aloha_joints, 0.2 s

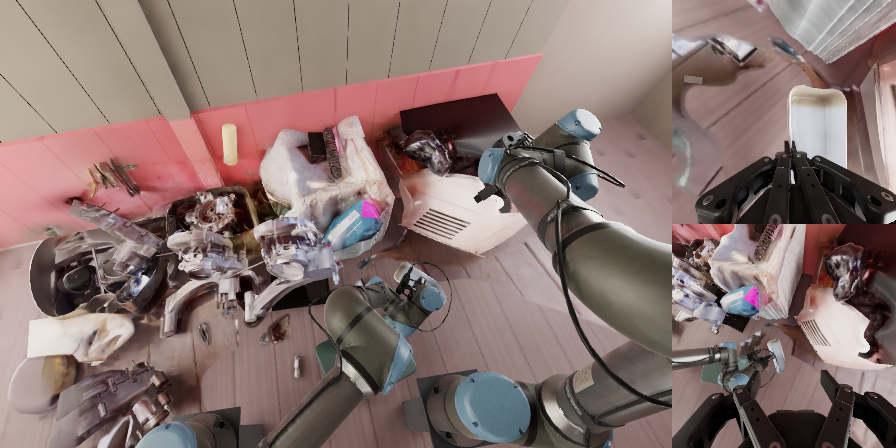R joints -106 -102 -106 -57 105 -43, 520 -524 632, 19 21 -96, 47 -88 -10, 88. L joints -144 -182 -55 -14 107 -104, 441 -391 98, 45 -8 -89, 70 -59 41, 3. Camera 15 -6 1387, 52 -7 -85, -14 -99 0
[-2.510, -3.174, -0.953, -0.242, 1.867, -1.811, 0.03, -1.856, -1.773, -1.850, -0.989, 1.831, -0.754, 1.00]

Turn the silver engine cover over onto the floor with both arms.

[-2.517, -3.195, -0.914, -0.418, 1.884, -1.842, 0.00, -1.856, -1.773, -1.850, -0.989, 1.831, -0.754, 1.00]
